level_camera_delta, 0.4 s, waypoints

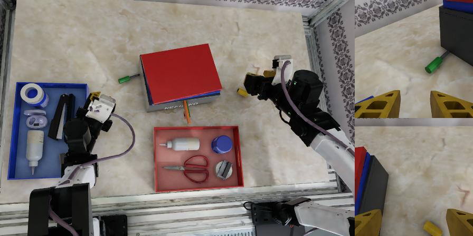R 385 691 303, -25 60 76, 97 12 23, 61. L -81 778 228, 25 32 91, 92 22 -32, 26. Camera 860, 18 96 22, 98 -19 0

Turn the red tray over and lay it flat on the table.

R445490513478495504499 L512489500515519515499
